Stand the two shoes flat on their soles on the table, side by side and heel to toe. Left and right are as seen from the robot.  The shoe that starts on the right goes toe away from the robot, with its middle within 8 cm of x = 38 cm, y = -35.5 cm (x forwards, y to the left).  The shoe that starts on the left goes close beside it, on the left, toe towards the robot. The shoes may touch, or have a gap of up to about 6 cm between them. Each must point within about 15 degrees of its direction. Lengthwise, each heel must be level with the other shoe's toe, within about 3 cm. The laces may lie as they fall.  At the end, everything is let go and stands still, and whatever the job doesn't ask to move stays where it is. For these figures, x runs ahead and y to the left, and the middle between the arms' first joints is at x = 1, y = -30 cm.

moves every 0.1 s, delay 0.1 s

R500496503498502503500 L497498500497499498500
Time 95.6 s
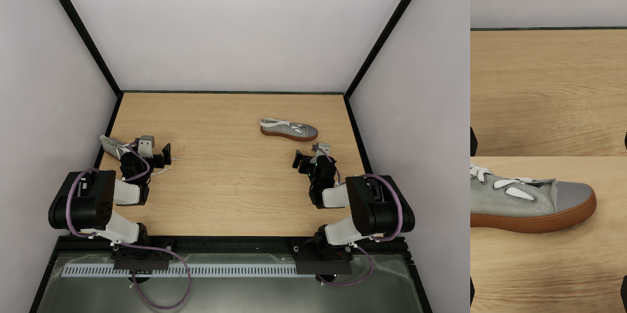C559 R576696373504539592599508493093 L425688375510526596599494491093

R500493506496504506500 L494495500493498495500
R499484512493507512500 L487489500488496490500
R499471521493511517500 L482480503485495486500
R499466525491514520500 L481479504481494484500
R499472521487516521500 L483488500476494482500
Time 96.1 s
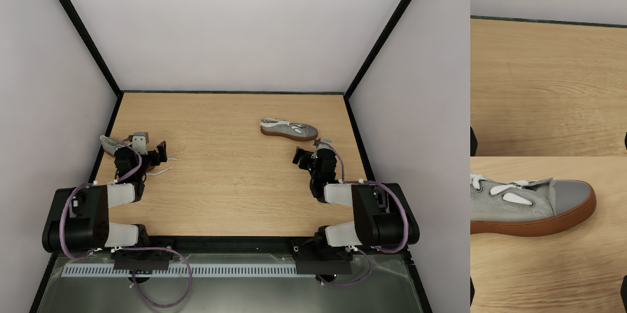C559 R576691378505545589597519485093 L419682376506534594599486499093

R498482515484518521500 L486497495472494481500
R497485512482519521500 L486500492470493480500
R497485511483520520500 L486499491471492480500
R499487512483521520500 L487495491473491481500
R499495511483522519500 L487499491473490481500
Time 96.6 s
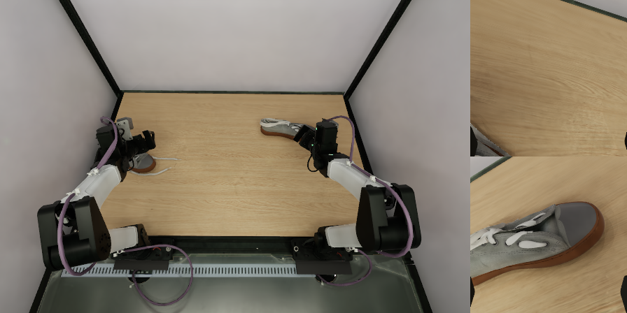C559 R575682386508559581587536465093 L412677377505556583594470514093

R499500510483522518500 L487505490473489481500
R498501510484523517500 L486507490473487482500
R498499511485524516500 L486505489474486483500
R498496512487525515500 L486502490475485485500
R498495512487526514500 L484500491475484486500
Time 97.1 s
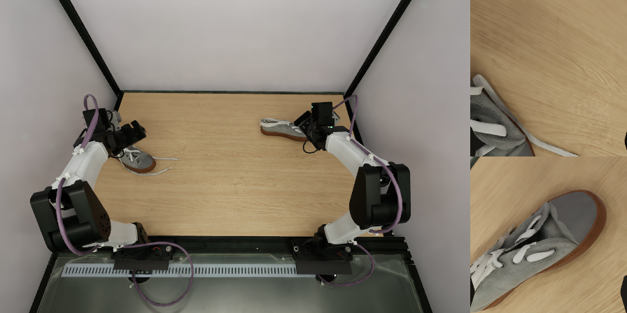C559 R575681392512575566566543439093 L405677377505576565584462538093

R498495511487527512500 L482500490475482488500
R498496510487527511500 L480501489475481489500
R499496509487528510500 L480501487475480491500
R499496507487528509500 L480500487474480491500
R500496506487529508500 L480499487474479493500
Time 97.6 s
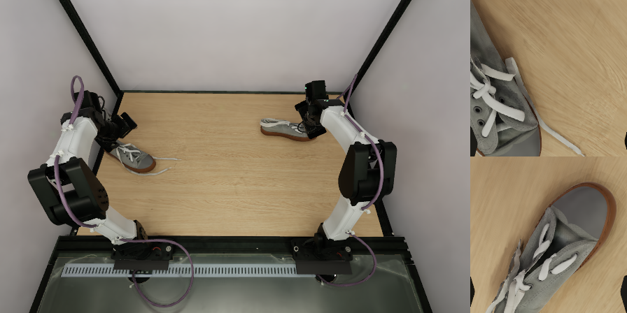C559 R573679401516585551538542418093 L398676377505590544569465563093

R500496504488527506500 L481499486475479494500
R500498498489522503500 L487500483480483495500
R500498495490519502500 L489500482482485496500
R500498493491517501500 L490498483484487497500
R499495497492516500500 L489496488486488498500
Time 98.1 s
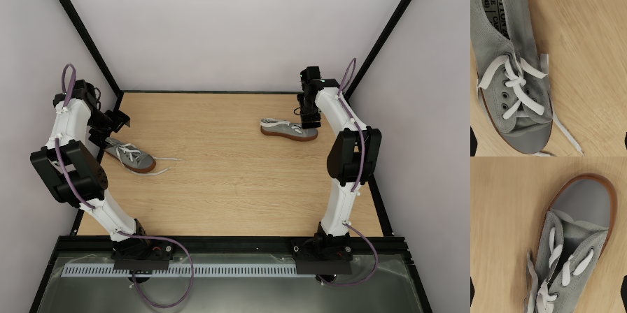C559 R573679406520591536509534407093 L392676376504597523552479583093

R499495498493515500500 L489497489486488498500
R499496498492515499500 L489498488486488499500
R500497496492515499500 L489498488486488499500
R500497493493512498500 L492498488489490499500
R500499488493508497500 L495498488491493499500
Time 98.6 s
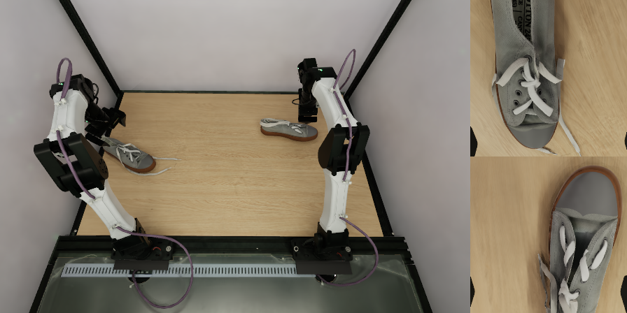C559 R572678410522593529494531405093 L389676377503599512543488589093

R500498485494504496500 L497497488494495499500
R500496489496502496500 L498496490495497499500
R500495493498501496500 L498497492496497500500
R500495494499501496500 L497497493497498500500
R500496496499501497500 L497498495498498500500
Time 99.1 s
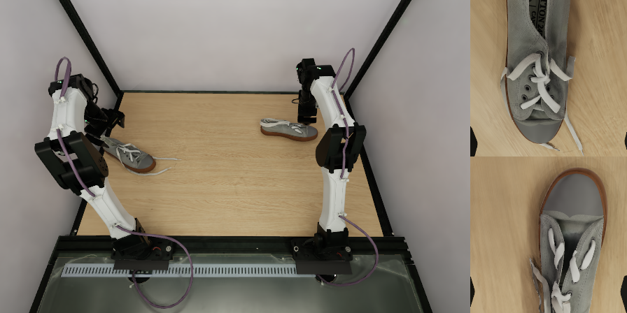C559 R573678408524594524490526404093 L388676375503600508540492591093

R500497498 L498499496
R501497499
hold
R501503499
R500503500
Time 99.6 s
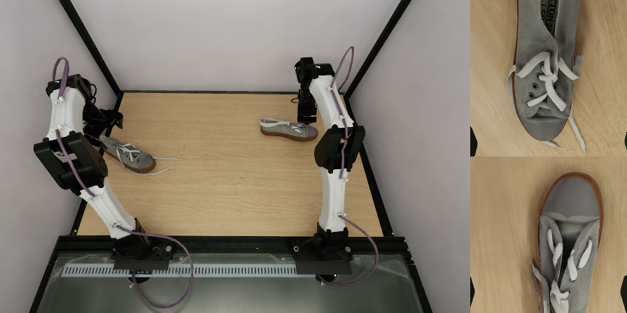C559 R573676407526594523490527404093 L388675373503600506538493592093

R500503500
R500503500
R500502500
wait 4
R490512503 L497513504501501503500
R480523507 L494525507503501505500
R470533510500500502500 L491537508504502508500
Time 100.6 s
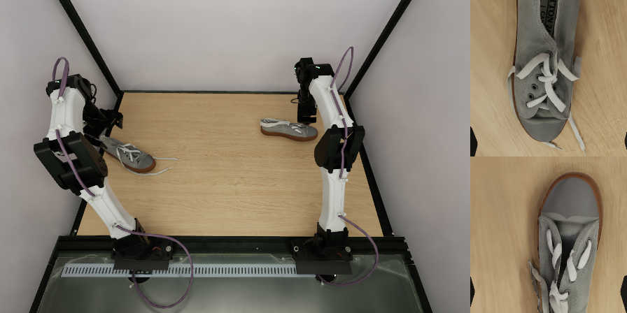C559 R572677407526594523490526404093 L387676374502600506538493592093

R473529509 L492530506504501507500
R472529510 L489525510507502509500
R473526512503501502500 L488522515509502511500
R470529514504501502500 L488529513509503512500
R475525511503501502500 L490519511508503510500
